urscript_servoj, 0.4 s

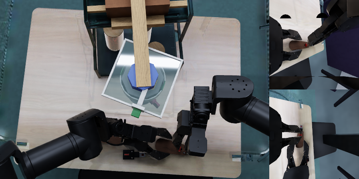R joints -45 -39 82 -90 20 -34 83, 217 -105 71, -41 2 -91, 6 100 0, 18. L joints -19 37 -68 -94 3 11 -38, 214 -57 23, -11 -73 -67, -99 15 -1, 50. Camera 167 53 1206, 20 1 -98, 6 -100 0
servoj([-0.7897, -0.6799, 1.4372, -1.5688, 0.3469, -0.5870, 1.4443]) # right
rq_move(213) # right
servoj([-0.3340, 0.6518, -1.1920, -1.6422, 0.0609, 0.1849, -0.6554]) # left
rq_move(138) # left

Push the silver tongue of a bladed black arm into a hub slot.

servoj([-0.8020, -0.6889, 1.4293, -1.5885, 0.3267, -0.5803, 1.4636]) # right
rq_move(211) # right
servoj([-0.3129, 0.6553, -1.1787, -1.5869, 0.0855, 0.0969, -0.6474]) # left
rq_move(161) # left
